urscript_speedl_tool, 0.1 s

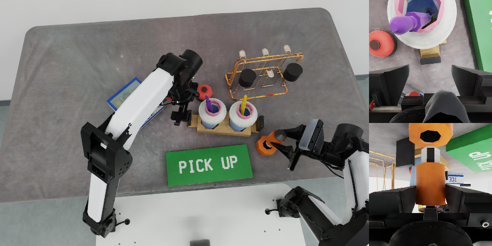R 285 680 200, -74 50 46, -53 -1 -85, 42. L 6 683 301, 18 98 -4, -21 0 -98, 68. Camera 796, -1 94 35, 100 1 0

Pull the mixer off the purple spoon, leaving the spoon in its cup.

speedl(in_tool([0.000, 0.000, 0.000, 0.00, 0.00, 0.00]), a=5) # right
rq_move(177) # right
speedl(in_tool([0.003, -0.003, -0.004, 0.00, 0.00, 0.00]), a=5) # left
rq_move(58) # left
